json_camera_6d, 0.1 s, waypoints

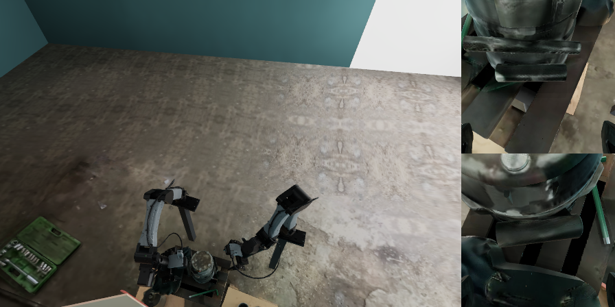R -237 522 1144, 53 51 68, 10 75 -65, 93. L -12 519 1229, -80 50 32, -22 -75 62, 93. Camera 1324, 0 -65 -76
{"right": {"position": [-0.237, 0.522, 1.144], "rotation": [0.839, -0.417, -0.351, 0.104, 0.755, -0.648], "gripper": 0.093}, "left": {"position": [-0.012, 0.519, 1.229], "rotation": [-0.554, -0.428, -0.714, -0.221, -0.751, 0.622], "gripper": 0.093}}

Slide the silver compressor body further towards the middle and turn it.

{"right": {"position": [-0.270, 0.484, 1.128], "rotation": [0.732, -0.413, -0.541, -0.065, 0.749, -0.659], "gripper": 0.093}, "left": {"position": [-0.055, 0.535, 1.224], "rotation": [-0.498, -0.457, -0.737, -0.245, -0.741, 0.625], "gripper": 0.093}}
